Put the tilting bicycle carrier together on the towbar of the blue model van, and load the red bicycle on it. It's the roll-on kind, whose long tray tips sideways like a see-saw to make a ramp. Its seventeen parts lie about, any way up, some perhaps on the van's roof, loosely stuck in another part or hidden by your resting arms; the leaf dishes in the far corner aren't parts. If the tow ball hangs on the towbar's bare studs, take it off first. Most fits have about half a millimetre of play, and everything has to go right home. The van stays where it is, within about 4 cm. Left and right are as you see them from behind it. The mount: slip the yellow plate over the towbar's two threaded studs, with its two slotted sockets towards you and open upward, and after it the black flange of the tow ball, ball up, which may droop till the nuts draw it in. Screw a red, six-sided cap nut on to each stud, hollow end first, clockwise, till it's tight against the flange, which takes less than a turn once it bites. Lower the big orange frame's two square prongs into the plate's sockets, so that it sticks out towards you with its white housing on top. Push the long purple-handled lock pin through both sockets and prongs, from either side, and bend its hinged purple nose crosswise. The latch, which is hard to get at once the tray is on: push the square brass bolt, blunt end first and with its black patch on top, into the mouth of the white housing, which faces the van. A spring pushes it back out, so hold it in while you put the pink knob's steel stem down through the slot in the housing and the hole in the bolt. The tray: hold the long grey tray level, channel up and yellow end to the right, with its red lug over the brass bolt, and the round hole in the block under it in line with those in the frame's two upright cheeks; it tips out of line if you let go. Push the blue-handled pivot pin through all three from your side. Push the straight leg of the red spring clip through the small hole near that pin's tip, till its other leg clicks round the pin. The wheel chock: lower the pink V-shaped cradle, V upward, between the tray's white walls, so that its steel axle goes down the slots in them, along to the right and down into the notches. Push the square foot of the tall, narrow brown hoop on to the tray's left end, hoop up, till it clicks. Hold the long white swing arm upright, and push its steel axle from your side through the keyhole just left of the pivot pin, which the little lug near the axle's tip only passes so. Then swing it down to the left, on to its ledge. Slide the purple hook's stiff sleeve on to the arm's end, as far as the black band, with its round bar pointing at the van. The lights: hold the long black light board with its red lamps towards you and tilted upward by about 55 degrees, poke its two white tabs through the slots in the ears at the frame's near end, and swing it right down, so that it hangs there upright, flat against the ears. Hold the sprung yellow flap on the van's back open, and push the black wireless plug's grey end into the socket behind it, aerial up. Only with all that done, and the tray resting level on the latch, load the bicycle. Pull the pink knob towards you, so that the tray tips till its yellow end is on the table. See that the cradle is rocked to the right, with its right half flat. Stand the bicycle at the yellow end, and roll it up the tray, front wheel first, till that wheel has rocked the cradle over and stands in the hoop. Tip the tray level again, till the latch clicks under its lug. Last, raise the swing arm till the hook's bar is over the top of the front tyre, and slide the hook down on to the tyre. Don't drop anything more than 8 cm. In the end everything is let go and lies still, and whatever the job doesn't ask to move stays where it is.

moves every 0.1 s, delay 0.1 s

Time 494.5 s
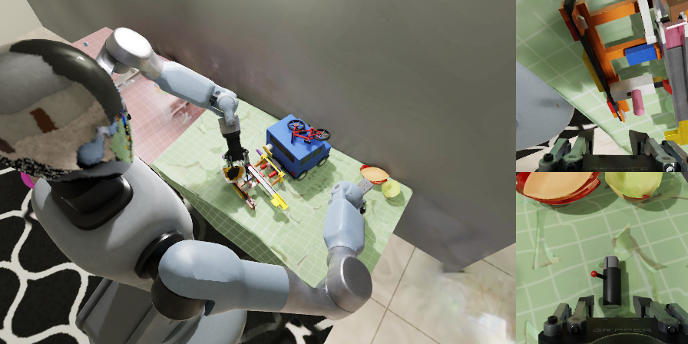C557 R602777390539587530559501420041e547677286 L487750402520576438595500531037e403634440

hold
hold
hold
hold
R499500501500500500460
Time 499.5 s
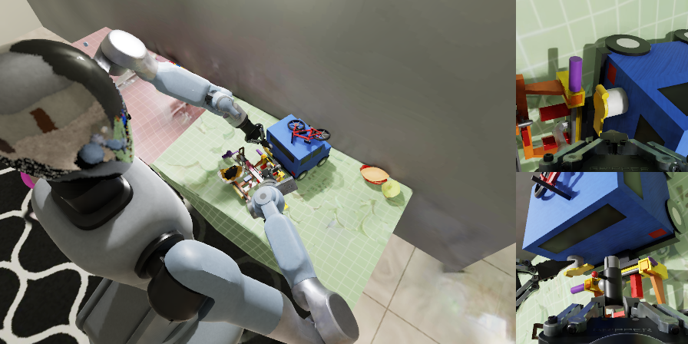C557 R511745413504563578543569442019e539688269 L516751443563576487565457562000e399636441

R494507509
R494506507501500501490
R495505505
R497505503501500501490
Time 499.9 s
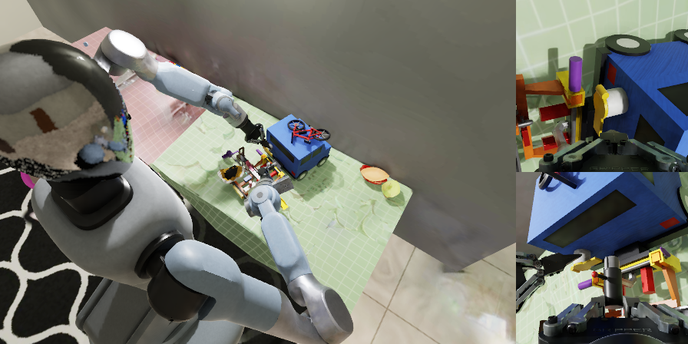C557 R509746416503562578542571443019e538690271 L516751443563576487565457562000e399636441

R496504504
R497505503501500501490
R496504504
R498504502
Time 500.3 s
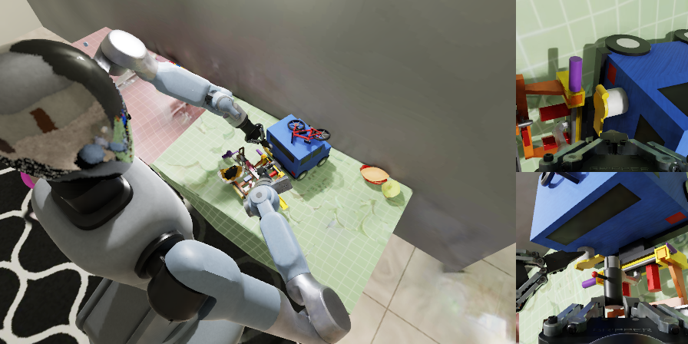C557 R508747417502560580541572444019e537692272 L516751443563576487565457562000e399636441

R498502501
hold
hold
hold
hold
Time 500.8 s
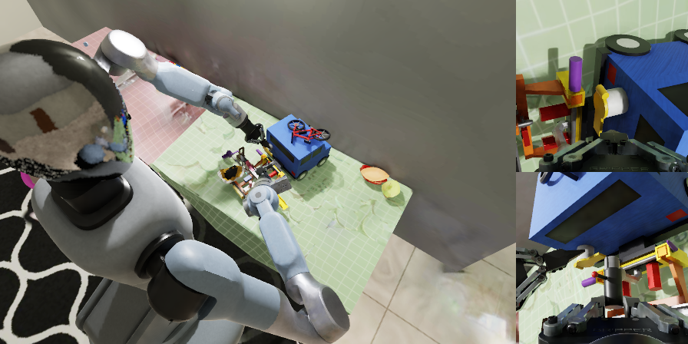C557 R507747418502560580541572444019e536692273 L516751443563576487565457562000e399637441

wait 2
L505506499
L509512498
L510514497
L510514498
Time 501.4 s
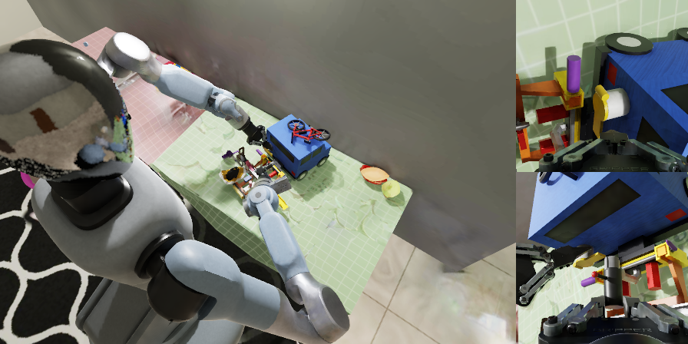C557 R507748418502561580541572444019e536692273 L518755442563576487565457562000e402639440

L505508497500501500500
L498504495499501501500
L492501494497502503500
L488500491495503505500
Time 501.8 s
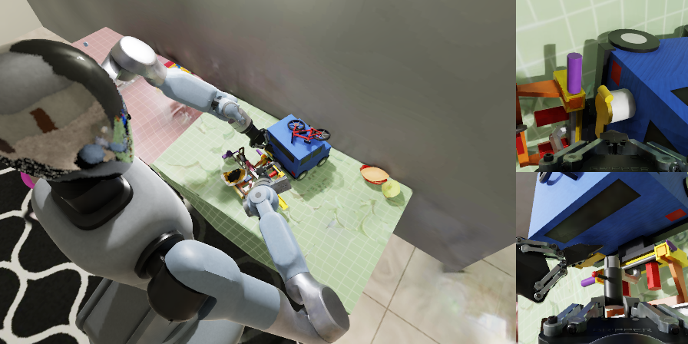C557 R507748418502561580541572444019e536692273 L519757440562577484567459562000e404640440

L485500493495504505500
L484501494495504505500
L483501497496503506500
L483501498496503506500
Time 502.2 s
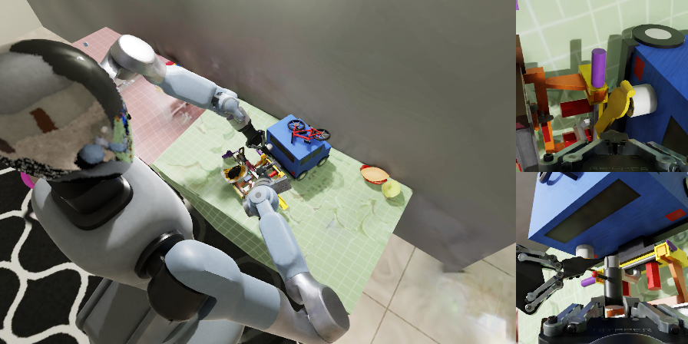C557 R507748418502561580541572444019e536692273 L514757437555580475573469561000e404639440

L482501500495504505500
L482501503495504505500
L482502506496503506500
L482502507496503506500
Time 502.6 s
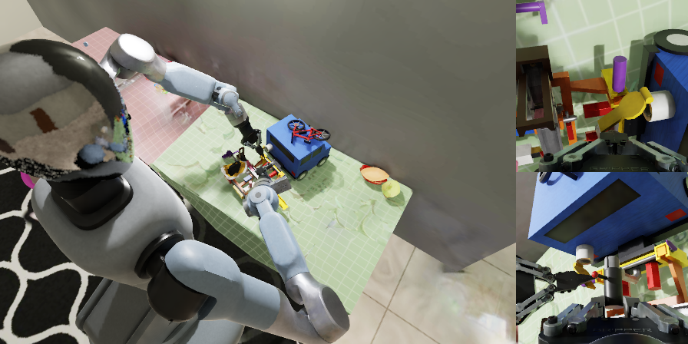C557 R507748418502561580541572444019e536692273 L507757436547581466578479559000e405639440

L483502508496503505500
L484503510496503505500
L486503511496503505500
L489503511497502504500
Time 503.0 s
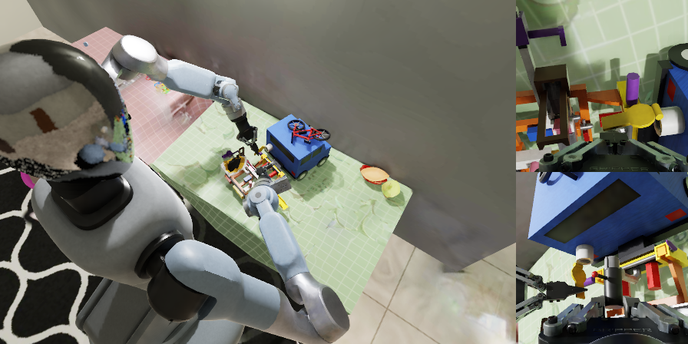C557 R507748418502561580541572444019e536692273 L501757439540582458582489556000e406640440

L491502510498501504500
L494502506
L496501505499501502500
L495501505498502502500
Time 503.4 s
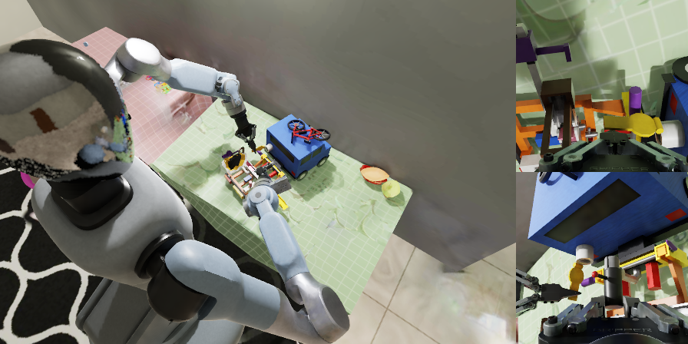C557 R507748418502561580541572444019e536692273 L499757441536582455583493555000e409642439

L495501507498502502500
L495502507498501502500
L495502507498501502500
L496502505
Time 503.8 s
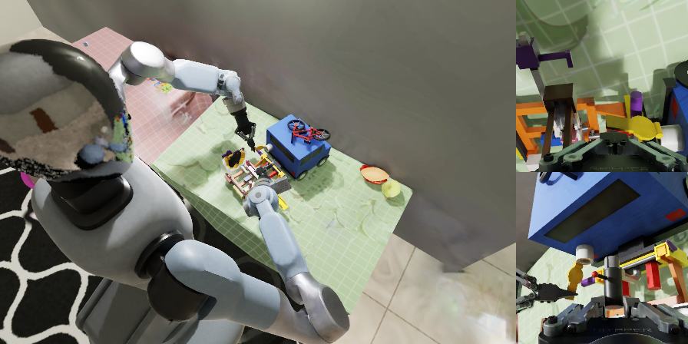C557 R507748418502561580541572444019e536692273 L498757443533581451585497553000e411644438

L497502504
L498501501
L498501500
L498501500
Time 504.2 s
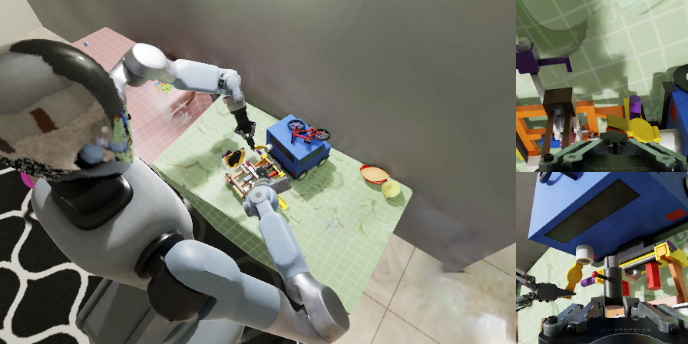C557 R507748418502561580541572444019e536693275 L498757444533581451585497553000e412645438

L498501500
L498501500
L498501500
L498501500
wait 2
R492500513
R484500525
R483499526
R488505525
R490510525
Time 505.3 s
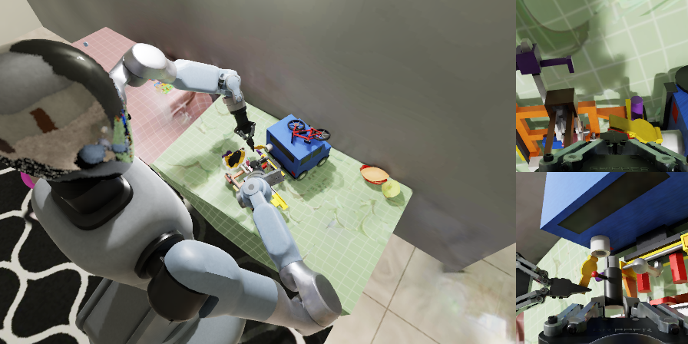C557 R501749427502560580541572444019e533697283 L497757444532581451585498553000e412645438

R491510521
R495510516e489510513
R497509513e490509510
R497509510
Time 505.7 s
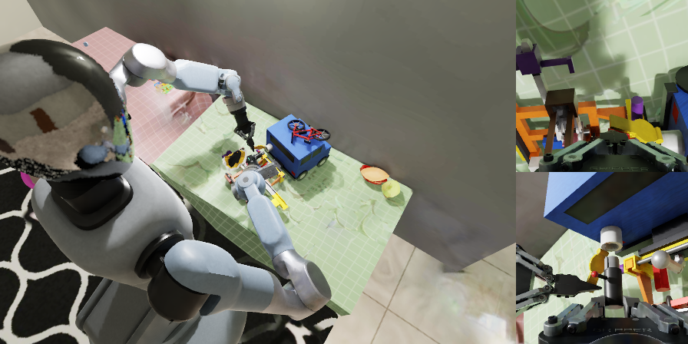C557 R497753435502561580541572444019e529700290 L497757444532581451585498553000e412645438

R499506508
R502503507
R505502506
R506501506
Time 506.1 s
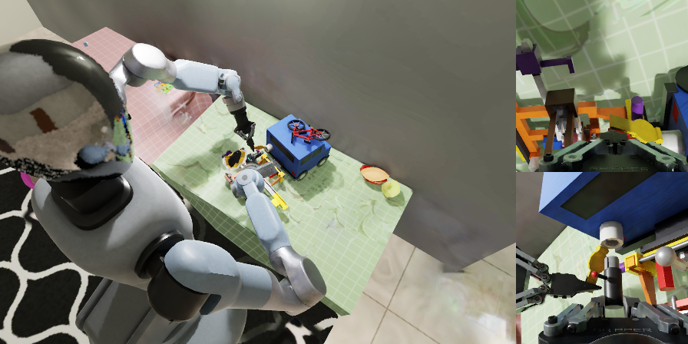C557 R497755437502561579541572444019e528702293 L497757444532581451585498553000e412645438

R504500506
R504499506
R505499506
R505499505
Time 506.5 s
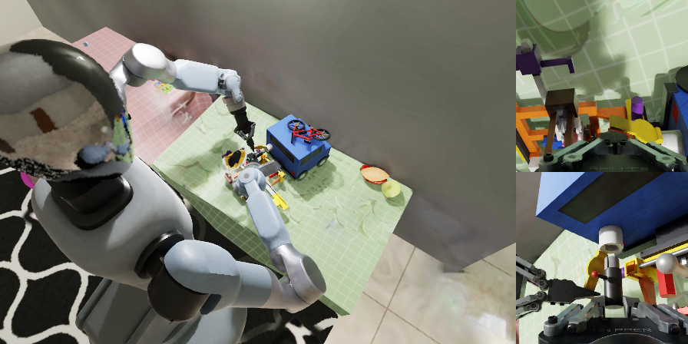C557 R498756439502561579541572444019e527702294 L497757444532581451585498553000e412645438

R503499503
R501498502
R501498502
R501498501
R501498501
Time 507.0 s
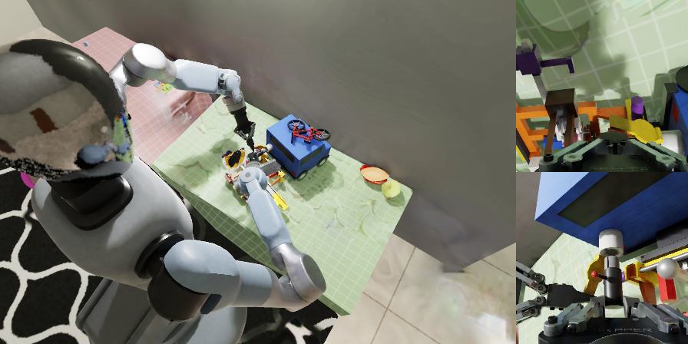C557 R499756440502561579541572444019e528701295 L497757444532581451585498553000e412645438

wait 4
R502500502
R504500504501499500490
R504500503
R503502501
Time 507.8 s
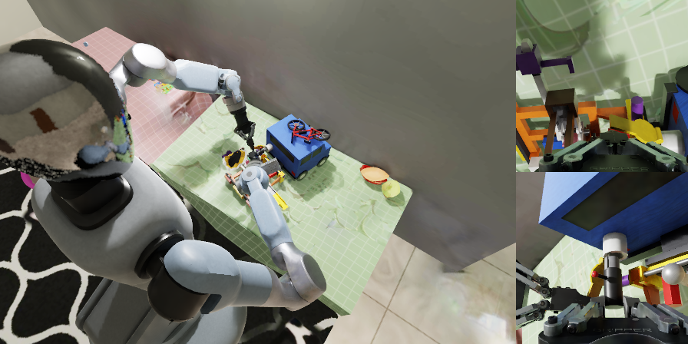C557 R500755441501560580541573445019e528701295 L497757444532581451585498553000e412645438

R502502501
R502501501
R501499502
R501499501
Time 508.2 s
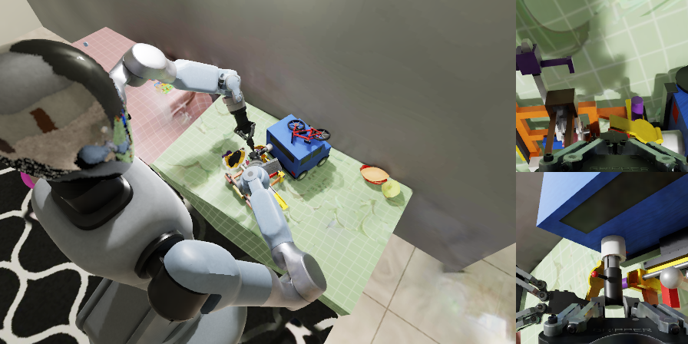C557 R500755441501560580541572445019e528701295 L497757444532581451585498553000e412645438

R502498500
R503499500
R503500500
R502500501
R502500502
R503500502
R503499502
R502499502
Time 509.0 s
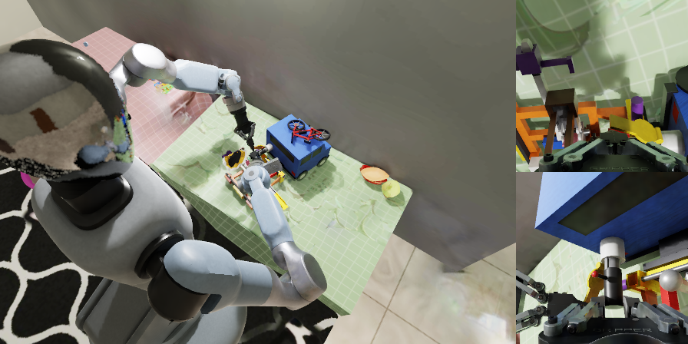C557 R501756442501560580541572445019e528701295 L497757444532581451585498553000e412645438

R502499502
R502499501
R501499501
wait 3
R503499503
R505499504
R505499504501501499490
R505499504
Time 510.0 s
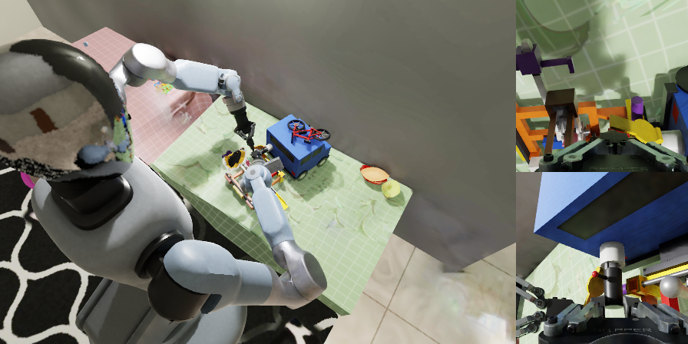C557 R503756443502560580541572445019e528701296 L497757444532581451585498553000e412645438

R505499504
R506499504
R504499503
R504498503
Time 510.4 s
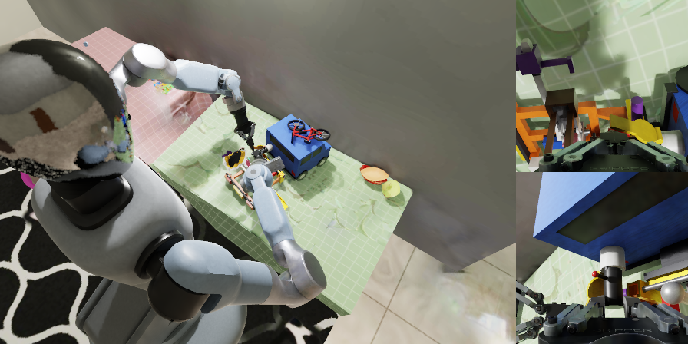C557 R503756444502560580541572445019e528701297 L497757444532581451585498553000e412645438

R504498503
R504498502
R504498502
R504498502
R504498502
R504498502
R504498502
R504498502
R504498502
R504498502
R504498502
R504498502
R504498502500500499514
R504498502500500499508
R504498502501501499506
R500503499
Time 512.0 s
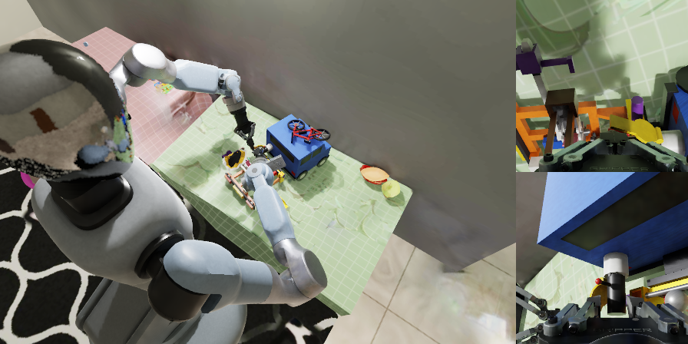C557 R505754445503559581542573445027e528700297 L497757444532581451585498553000e412645438

R498503498
R499502499
R499502499
R499502499
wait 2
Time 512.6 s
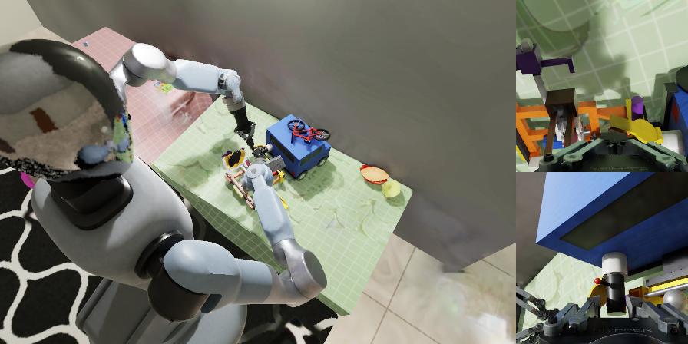C557 R505755444503559581542572445027e528700296 L497757444532581451585498553000e412645438

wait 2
R500494492
R499488484
R498483481
R497481482
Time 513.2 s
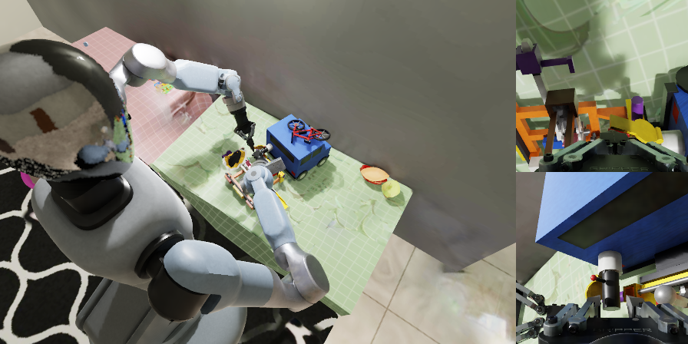C557 R505751438503560580542572445027e530699293 L497757444532581451585498553000e412645438

R498487490
R498494497
R499498500
hold
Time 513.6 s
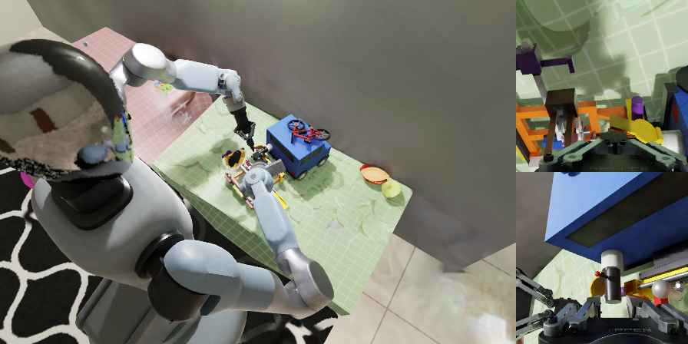C557 R504750436503559580542572445027e531698290 L497757444532581451585498553000e411644438

hold
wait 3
R502495494501496493509 L507499492504497497534
R503490488501493486509 L513497484508494493534
R503489486502492484506 L502485488505498495527
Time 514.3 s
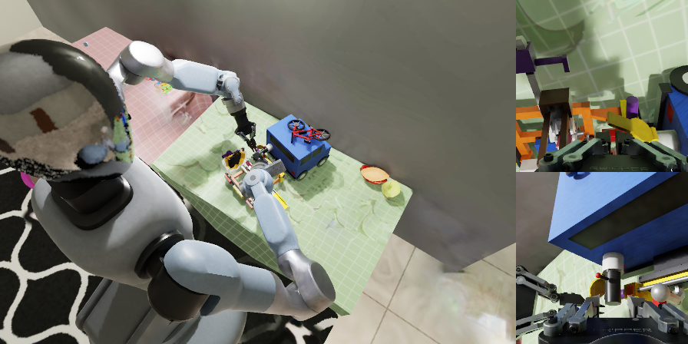C557 R506748434506558581551568448034e533697288 L500757443539583459582490557025e407641439

R502488488503491484500 L491474500500501498509
R506491488502491483500 L494467503497496495500
R508490489502491483500 L495466501494490493500
R509490489502492484500 L493467489492489491500
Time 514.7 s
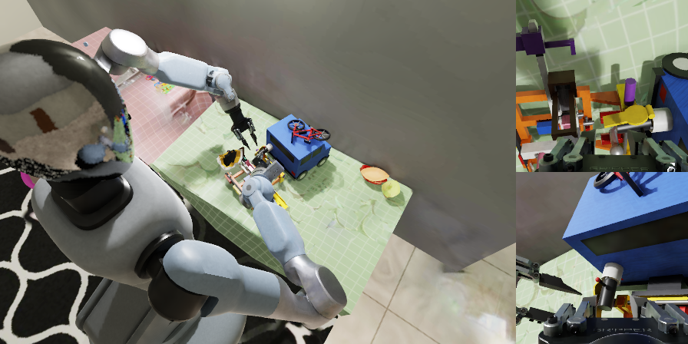C557 R509743429509553584573554458035e538691283 L496747443546579459577487563033e395635440

R510492490502492485500 L494466482492488490500
R504495494501495491500 L495478485495493494500
R507496494501495490500e503495492 L494484478495494494500
R508493493502493486500 L492484471493490491500
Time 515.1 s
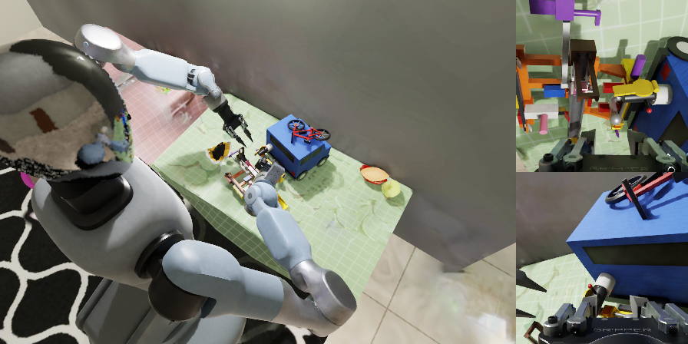C557 R513740426511548587586539468035e542686279 L493736437563568462563484576033e378633439

R508498493500496491500 L491490476494493494500
R506497494501495491500 L492497472494493495500
R510493494502493486500 L493498468493489492500
R509497494501495490500 L490502472493493495500
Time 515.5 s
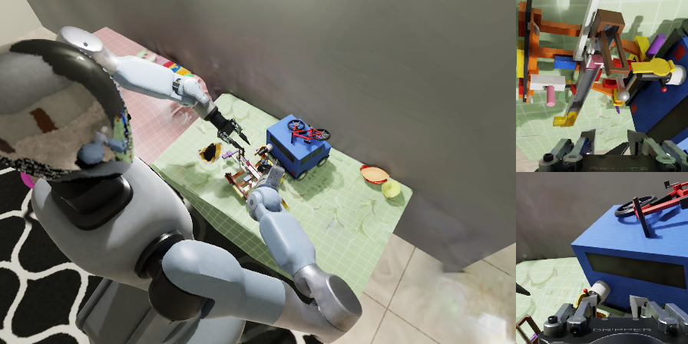C557 R517738423512545589594525475035e544683275 L489735427573559466551486585033e366635437

R507496496501494490500 L492506470493494494500
R511494494502493486500 L496508471493489491500
R510497495501496490500 L491512472493493495500
R508497495501495490500 L494515473493494495500
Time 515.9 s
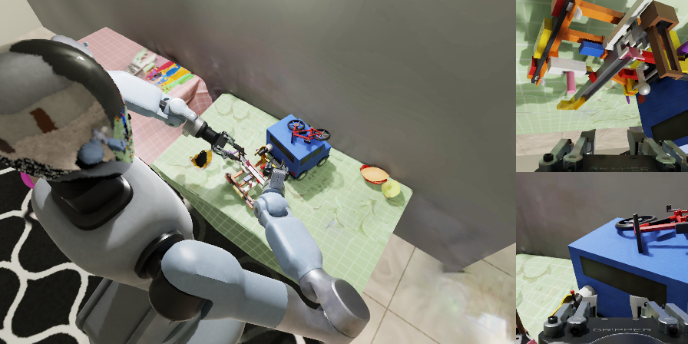C557 R521736421512541590598512481035e545679272 L487739418581550469541489591033e360639435

R511495495501493486500 L499518477493489492500
R511498495500496490500 L495519477494493496500
R510498496501495490500 L497522478494494496500
R513497495502493486500 L504524483493490491500e508536498
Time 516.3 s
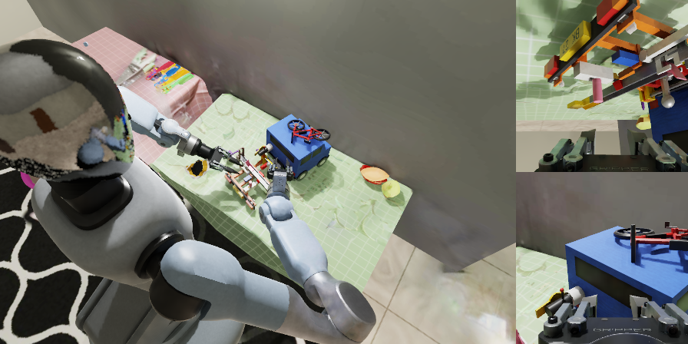C557 R523733420510537592600496491035e547676270 L487744412590538478527492596033e360647434

R514499495501496490500e500496491 L499524483494493495500e503532496
R512498496501496490500e500496492 L501526491494492495500
R514496495501494486500 L509527496493489492500
R514499495500496490500 L503527492494493496500
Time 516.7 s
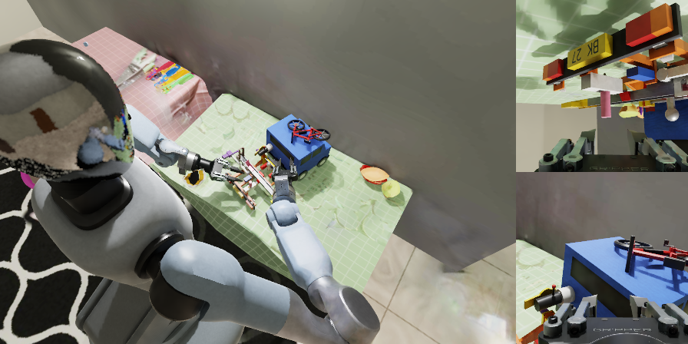C557 R529732418509533594597478499035e548673267 L489755407595527488513499599033e363659433

R514498497501496490500 L500513497498498499500e492520490
R515497496502493485500 L502501503e484512490
R521497494502493483500 L501499503
R521497495501493483500
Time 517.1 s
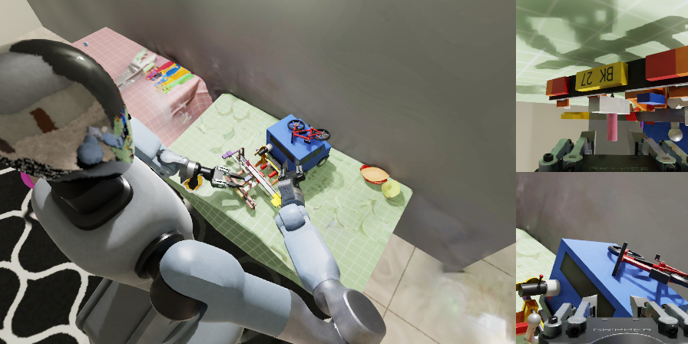C557 R535729416506528596590457508035e549668264 L488758406596526489511501599033e363666430

R520497496501492483500
R520496496502492484500 Le490507493
R522498496502493484500 Le487508492
R522498496502493483500
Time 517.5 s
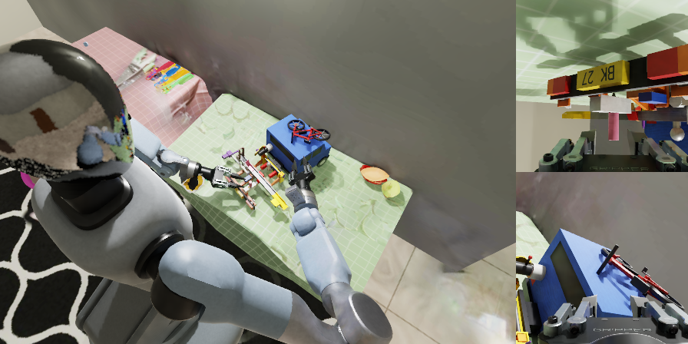C557 R541727415501524597577439515035e550665263 L489758406596526489511501599033e361667429

R522498497502493483500e500497496
R522498497501493483500e500498497
R522497498502494483500 Le489507492
R523496499502494483500 Le488508491
